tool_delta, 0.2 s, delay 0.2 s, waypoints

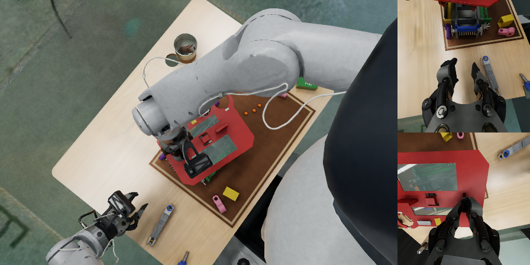R -49 970 114, 18 95 -26, -84 1 -55, 7. L -174 1012 -29, 58 57 58, 71 0 -70, 30. Camera 1109, 0 98 17, 100 0 0

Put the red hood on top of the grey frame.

R513503509506500483493 L501500500500500499501
